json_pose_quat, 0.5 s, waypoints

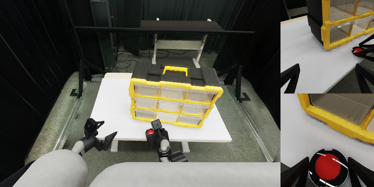R 434 -4 20, 76 36 -53, 42 -91 -1, 58. L 394 203 134, 75 -61 -26, -63 -77 0, 84. Camera 64 58 704, 70 0 -72, 0 -100 0
{"right": {"position": [0.434, -0.004, 0.020], "rotation": [0.108, -0.855, -0.188, -0.471], "gripper": 0.058}, "left": {"position": [0.394, 0.203, 0.134], "rotation": [0.204, 0.746, -0.267, 0.575], "gripper": 0.084}}

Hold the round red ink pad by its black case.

{"right": {"position": [0.427, -0.004, 0.043], "rotation": [0.110, -0.854, -0.188, -0.473], "gripper": 0.051}, "left": {"position": [0.388, 0.174, 0.151], "rotation": [0.230, 0.706, -0.314, 0.591], "gripper": 0.085}}
